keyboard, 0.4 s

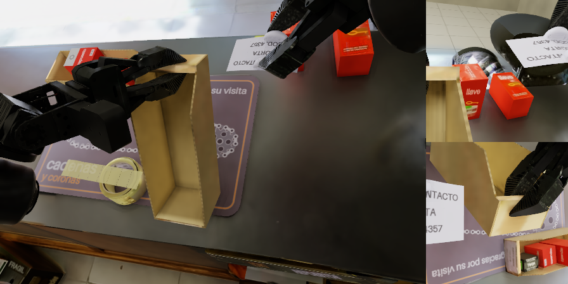R -8 353 324, -62 77 18, 28 0 96, 58. L -151 392 360, 62 48 62, -12 84 -53, 12. Camera 696, -21 86 46, 97 24 0

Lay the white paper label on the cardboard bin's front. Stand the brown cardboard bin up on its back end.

R> a6 r7 x11 L> d1 r10 s4 i15 e2 l4 x12
